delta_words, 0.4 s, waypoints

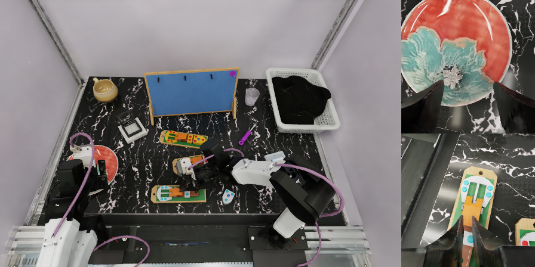R -52 820 286, -87 42 -26, -29 0 96, 8. L -370 798 319, -20 63 75, 98 11 16, 66. Camera 889, 2 84 54, 100 -2 0

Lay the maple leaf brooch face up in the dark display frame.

R right 0 tipaway 0 close 1 L left 32 down 8 near 14 tipaway 4 ccw 17 tipright 2
